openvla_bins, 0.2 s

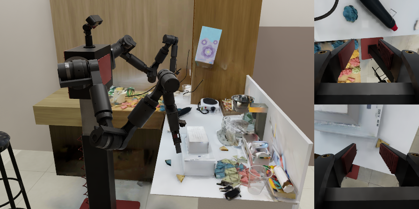R 92 192 1204, 18 84 51, 12 49 -86, 49. L 103 -122 1983, -9 99 6, -10 5 -99, 50. Camera 745, 0 -94 -34

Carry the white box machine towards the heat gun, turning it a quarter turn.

132 126 127 128 120 122 154 129 126 120 120 128 130 153
